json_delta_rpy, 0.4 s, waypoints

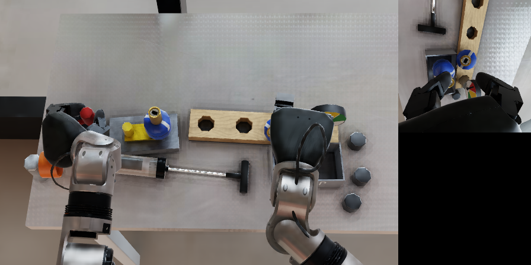R 317 -113 131, 39 0 -92, 92 10 39, 38, tips -13 59 129, -14 105 127, -47 42 59. L 378 219 74, 72 -27 -64, 34 94 -1, 21, tips 6 70 123, 7 98 130, 45 42 56. Camera 8 -4 865, 39 4 -92, 2 -100 -3

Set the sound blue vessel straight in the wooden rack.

{"right": {"position": {"x": 10.3, "y": 19.2, "z": -17.4}, "rotation": {"roll": -14.6, "pitch": -2.8, "yaw": 2.7}, "grip": 0.44, "thumb": {"thumb_x": 0.1, "thumb_y": 0.4, "thumb_z": 0.0}, "index": {"index_x": 0.2, "index_y": -0.8, "index_z": -0.1}}, "left": {"position": {"x": -0.1, "y": 0.0, "z": -0.1}, "rotation": {"roll": 0.0, "pitch": 0.0, "yaw": 0.1}, "grip": 0.05, "index": {"index_x": 0.0, "index_y": 0.1, "index_z": 0.0}}}
